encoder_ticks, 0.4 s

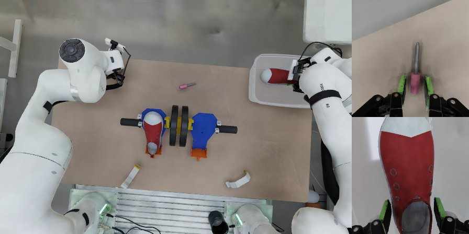R joints 18 31 -31 -98 32 133 -116, 706 -491 37, 20 10 -97, 98 -2 20, 64. L joints -36 26 30 -105 -16 133 25, 653 301 17, 6 -3 -100, -38 -92 0, 27. Camera 448 11 819, 5 0 -100, 8 -100 0
2251,2403,1694,931,2412,3557,733,64,1638,2346,2384,856,1865,3558,2334,27

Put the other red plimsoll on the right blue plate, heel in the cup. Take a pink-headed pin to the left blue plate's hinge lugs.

2251,2400,1694,929,2412,3558,733,15,1638,2346,2384,856,1865,3558,2337,0
